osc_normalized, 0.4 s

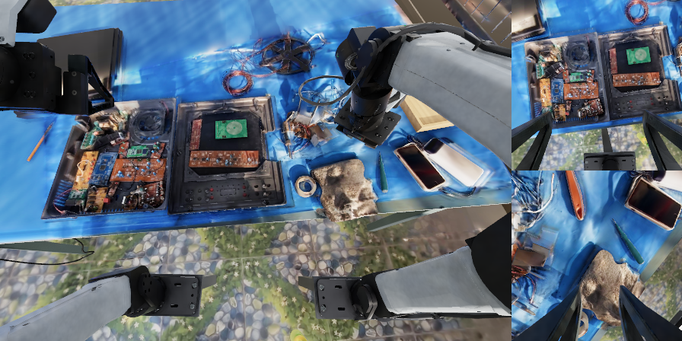R 331 -237 126, 11 -35 -93, -67 -72 19, 41. L 272 269 311, 47 -1 -88, -3 -100 -1, 98. Camera 56 0 541, 42 1 -91, 1 -100 -1

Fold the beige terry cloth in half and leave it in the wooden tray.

[-0.028, 0.071, -0.224, -0.195, -0.080, -0.205, 0.38, 0.000, 0.000, 0.000, 0.000, 0.000, 0.000, -1.00]
